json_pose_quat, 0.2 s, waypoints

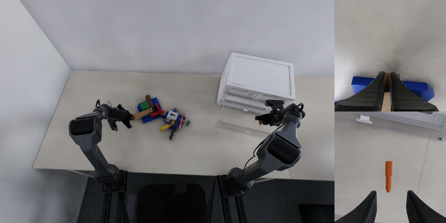R 301 -491 138, 25 0 -97, -5 -100 -1, 32. L 349 255 35, 25 -43 -87, 86 51 -1, 5. Camera -93 13 992, 46 2 -89, 3 -100 -1
{"right": {"position": [0.301, -0.491, 0.138], "rotation": [0.001, -0.992, 0.028, -0.126], "gripper": 0.032}, "left": {"position": [0.349, 0.255, 0.035], "rotation": [0.221, 0.476, 0.841, -0.130], "gripper": 0.005}}

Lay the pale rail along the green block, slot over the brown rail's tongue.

{"right": {"position": [0.301, -0.491, 0.139], "rotation": [0.001, -0.992, 0.027, -0.126]}, "left": {"position": [0.355, 0.247, 0.035], "rotation": [0.223, 0.480, 0.839, -0.131], "gripper": 0.004}}
